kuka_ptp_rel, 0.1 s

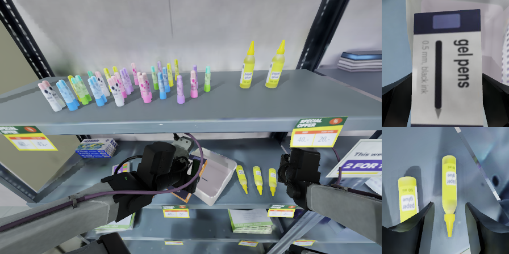R joints -12 66 19 16 17 0, 293 -342 70, 74 -46 -49, -45 -88 16, 39. L joints -38 52 27 -3 -6 -7, 247 54 127, 76 -45 -47, -49 -87 6, 77. Camera -84 10 557, 82 7 -57, 6 -100 -3

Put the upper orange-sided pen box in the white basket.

R: GRIP(38.0)
L: PTP_REL {A1 -0.99, A2 1.09, A3 0.25, A4 0.87, A5 -0.25, A6 -0.03}
L: GRIP(64.5)
